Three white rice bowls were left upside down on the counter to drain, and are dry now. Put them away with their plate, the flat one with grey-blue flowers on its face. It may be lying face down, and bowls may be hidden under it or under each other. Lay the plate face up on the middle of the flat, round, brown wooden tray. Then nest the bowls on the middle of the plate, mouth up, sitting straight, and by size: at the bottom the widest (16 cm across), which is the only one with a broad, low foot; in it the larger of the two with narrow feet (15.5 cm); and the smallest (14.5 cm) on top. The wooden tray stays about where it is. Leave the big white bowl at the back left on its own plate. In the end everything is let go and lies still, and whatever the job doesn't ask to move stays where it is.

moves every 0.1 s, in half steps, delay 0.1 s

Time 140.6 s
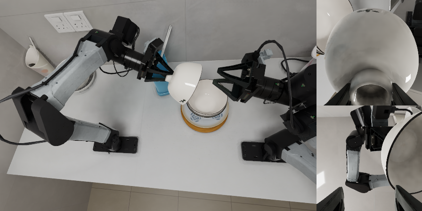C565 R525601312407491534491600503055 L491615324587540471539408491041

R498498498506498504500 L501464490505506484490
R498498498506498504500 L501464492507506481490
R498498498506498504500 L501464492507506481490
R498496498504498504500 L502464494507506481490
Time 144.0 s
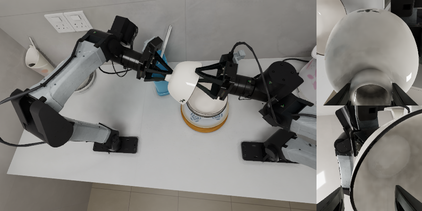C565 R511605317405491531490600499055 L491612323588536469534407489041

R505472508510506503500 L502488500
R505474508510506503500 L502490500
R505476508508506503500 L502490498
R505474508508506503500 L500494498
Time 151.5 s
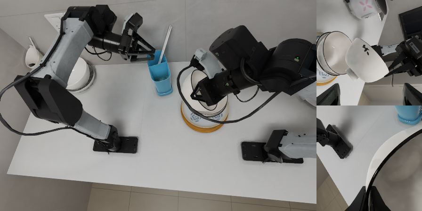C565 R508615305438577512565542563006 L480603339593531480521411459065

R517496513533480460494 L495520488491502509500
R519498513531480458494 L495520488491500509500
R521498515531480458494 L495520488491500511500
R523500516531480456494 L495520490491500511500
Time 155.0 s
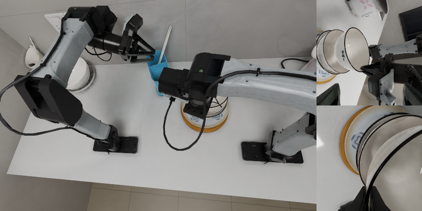C565 R514635306506598520543479588006 L479604338593532480522411460065

R516496505505498492494 L495514492494500506500
R516496505505498492494 L498512494494500506500
R516496505505498492494 L498512494494500506500
R516496505505498492494 L498512494494500506500
R516496505505498492494 L496512494496500506500
R516496505505498492494 L496512496496500506500
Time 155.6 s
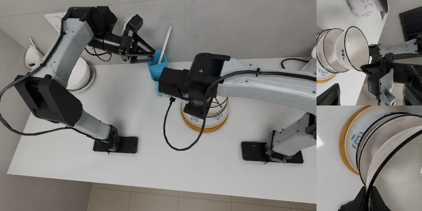C565 R514635306506598520542479588006 L479604338592532480523411461065

R514496505505498492494 L498512496496500506500
R512496503506498494494 L498510496496500504500
R508496503 L498510496
R506498504 L498508496
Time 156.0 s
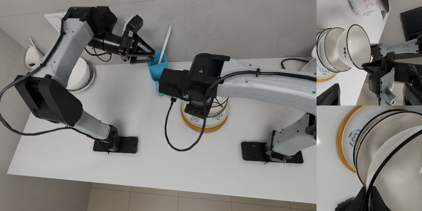C565 R515635306508597521541477588006 L479605338592533480524411461065

R506498504 L498508496
R506498504 L498508496
R506498502 L498508496
R506498502 L498508496
R504498502 L498508496
R504496502 L498508496
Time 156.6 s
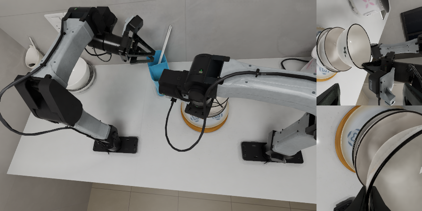C565 R515635306509597522541476588006 L479605338592533479524411462065

R504496502 L500506496
R504496502
R504496502
R504496502
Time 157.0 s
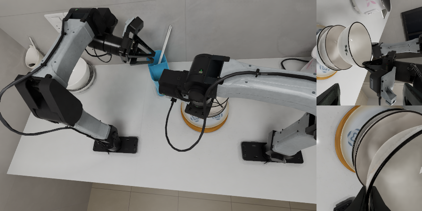C565 R516635306509597522541476588006 L479606337592534479525410463065

R504496502
R500518502498500498494
R496534504
R492542505
R484542507496502504494
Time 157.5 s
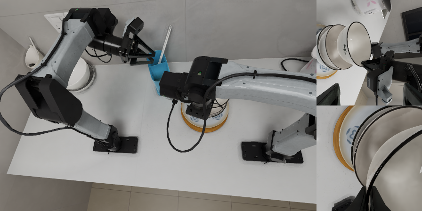C565 R517638306512597521539476589006 L479606337592534479525410464065

R480536507498502506494
R480534505498502506494
R484532505
R486524505
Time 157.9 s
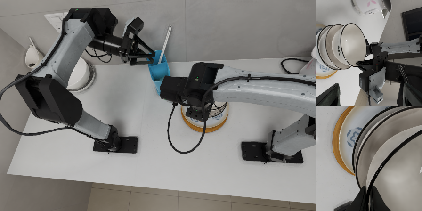C565 R516643306511597522539476589006 L479606337592534479525410464065

R486522503
R486522503
R488526503
R490524503
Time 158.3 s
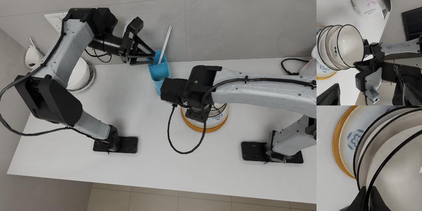C565 R516645306511597522539476589006 L479606337592534479525411463065

R488522503
R488516503
R488512503
R490510503
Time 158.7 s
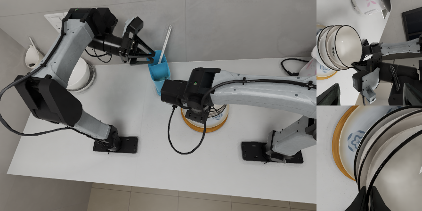C565 R516647306511597522539476589006 L479606337592534479525411463065

R492510501
R492510501
R492510501
R492510501
R492510501
R492510501
R492510501
R492510501
R494508500
R496506500
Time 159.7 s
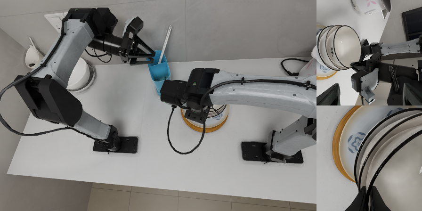C565 R515648307510597522540476589006 L479606337592534479525411463065

R496502498
R498502496
R498500496
R498500496
R498500496
R498500496
R498500496
hold
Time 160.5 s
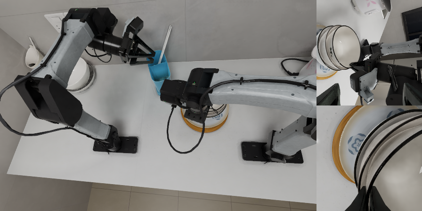C565 R515648307510597521540476589006 L479606337592534479525411463065

hold
hold
hold
hold
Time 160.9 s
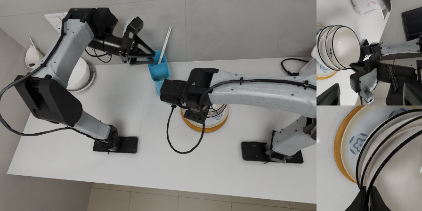C565 R515648306510597520540477589006 L479606337592534479525411463065

hold
R500500502500500500540
R500498502500500500540
R500500500498500500537
R498500498498498500512
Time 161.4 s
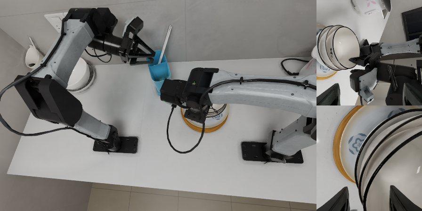C565 R515648307510597521540477589047 L479606337592534479525411463065

R498500498498498500506
R498500496
R498500496
R498500496
R498500496
R498500496
R495476490
R493452486
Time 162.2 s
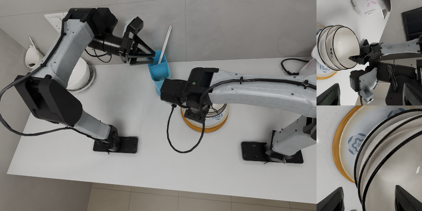C565 R515648307510597521540477589055 L479606337592534479525411463065

R493416486501500508500
R497396482503500514500
R507384485506502522500
R513374487510502529500
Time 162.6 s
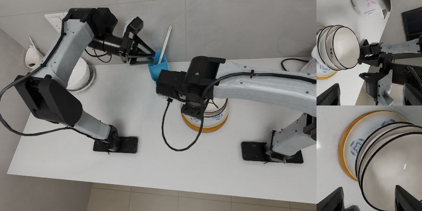C565 R511635307503597523541477588055 L479606337592534479525411463065

R517408489508504524500
R517448489503504514500
R513488491
R506502494
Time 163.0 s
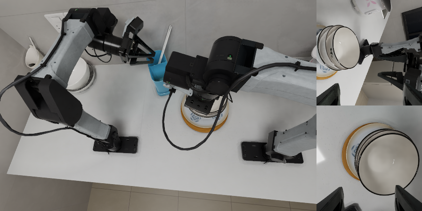C565 R513621307492596528544478587055 L479606337592534479525411463065

R502502494
R502502496
R500502496
R500502496
R500502496
R500502496
R500502496
R500502496
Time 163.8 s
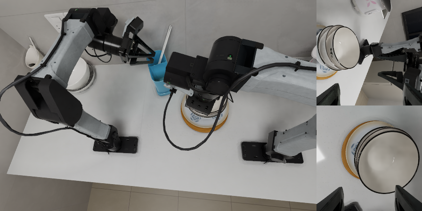C565 R513621306493596527544478587055 L479606337592534479525411463065

R500502496
R502502496
R502502496
R502500496
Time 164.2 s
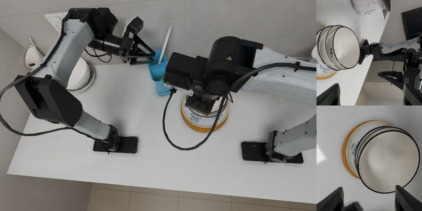C565 R513621306493596527545479587055 L479606337592534479525411463065

R502500496
R502500496
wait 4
R500496498
hold
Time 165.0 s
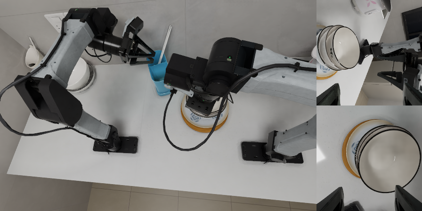C565 R514622306493596527545479587055 L479606337592534479525411463065

done
